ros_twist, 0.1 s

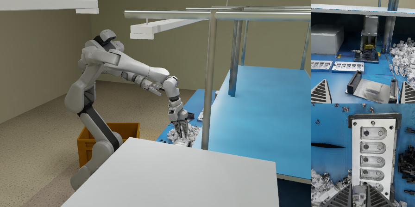R 633 -218 105, 23 11 -97, -97 5 -22, 23. L 337 260 199, 93 0 -36, 1 -100 2, 119. Camera 993 -1658 848, -33 88 -34, 94 35 0

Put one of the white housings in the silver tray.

right_twist: {linear: {x: -0.002, y: 0.006, z: -0.016}, angular: {x: 0.00, y: 0.00, z: 0.00}}
right_gripper: {position: 0.016}
left_twist: {linear: {x: 0.000, y: 0.000, z: 0.000}, angular: {x: 0.00, y: 0.00, z: 0.00}}
left_gripper: {position: 0.119}
